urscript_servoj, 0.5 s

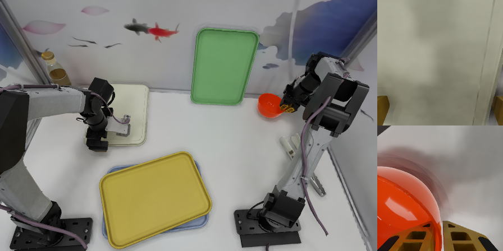R joints -27 136 118 -74 -9 4, 417 -491 50, 5 16 -99, -50 -85 -16, 4. L joints -18 102 58 -37 -3 74, 323 217 21, 18 1 -98, -98 3 -18, 93. Camera -119 1 707, 57 -11 -82, -7 -99 9
servoj([-0.4691, 2.3702, 2.0551, -1.2880, -0.1489, 0.0664]) # right
rq_move(243) # right
servoj([-0.3210, 1.7766, 1.0189, -0.6420, -0.0587, 1.2891]) # left
rq_move(1) # left

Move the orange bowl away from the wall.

servoj([-0.4644, 2.3638, 2.1633, -1.3756, -0.1529, 0.0692]) # right
rq_move(255) # right
servoj([-0.2841, 1.8528, 1.1209, -0.6704, -0.0356, 1.3502]) # left
